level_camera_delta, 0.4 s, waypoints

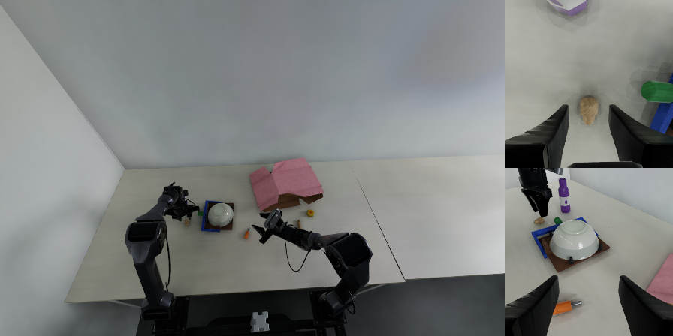R 44 859 396, -76 40 52, 56 -1 83, 60. L -320 939 449, 0 100 0, 99 0 16, 40. Camera 987, 1 77 64, 100 -2 0

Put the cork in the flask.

R500500500500500500499 L502532500501500500499
